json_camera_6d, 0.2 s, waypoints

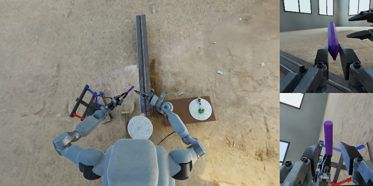R -34 -15 1204, -84 -44 31, 28 13 95, 36. L -116 4 1224, 76 -65 6, 64 72 -29, 16. Camera 1516, -1 -36 -93
{"right": {"position": [-0.034, -0.015, 1.204], "rotation": [0.459, -0.888, -0.018, 0.282, 0.126, 0.951], "gripper": 0.036}, "left": {"position": [-0.116, 0.004, 1.224], "rotation": [-0.146, -0.252, -0.957, 0.636, 0.717, -0.285], "gripper": 0.016}}

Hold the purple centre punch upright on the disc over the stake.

{"right": {"position": [-0.044, -0.022, 1.207], "rotation": [0.461, -0.887, -0.018, 0.280, 0.126, 0.952], "gripper": 0.036}, "left": {"position": [-0.116, 0.004, 1.224], "rotation": [-0.146, -0.251, -0.957, 0.637, 0.716, -0.285], "gripper": 0.000}}
